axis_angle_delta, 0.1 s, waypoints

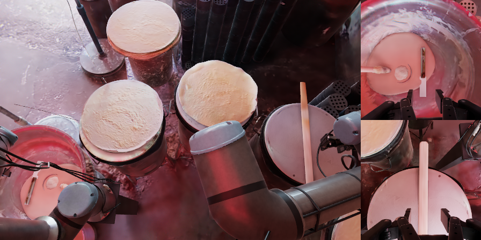R 224 -578 982, -4 0 -100, 8 100 0, 56. L 89 727 785, 0 0 -100, -1 100 0, 44. Camera -31 -34 1775, 39 1 -92, 6 -100 1

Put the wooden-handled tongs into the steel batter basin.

right position: 0.0 0.0 0.0; rotation: 0.43 0.31 -0.85 0.3; gripper: 5.6
left position: -0.1 0.1 -0.5; rotation: -0.21 0.91 -0.34 0.4; gripper: 4.4
